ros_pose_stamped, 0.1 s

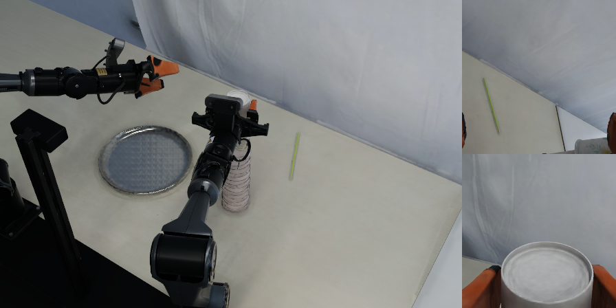R 349 -158 337, 95 31 -9, 31 -95 1, 62. L 351 44 328, 80 -55 -24, -16 -58 80, 100. Camera -496 -666 1215, 59 36 -72, 53 -85 0
right_pose: {position: {x: 0.3488, y: -0.1577, z: 0.3373}, orientation: {x: -0.729, y: -0.120, z: -0.666, w: 0.103}}
right_gripper: {position: 0.0620}
left_pose: {position: {x: 0.3508, y: 0.0441, z: 0.3283}, orientation: {x: 0.773, y: 0.145, z: 0.439, w: 0.435}}
left_gripper: {position: 0.0998}

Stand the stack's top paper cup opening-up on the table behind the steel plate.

right_pose: {position: {x: 0.3522, y: -0.1502, z: 0.3755}, orientation: {x: -0.733, y: -0.102, z: -0.662, w: 0.120}}
right_gripper: {position: 0.0510}
left_pose: {position: {x: 0.3596, y: 0.0381, z: 0.3401}, orientation: {x: 0.733, y: 0.193, z: 0.443, w: 0.480}}
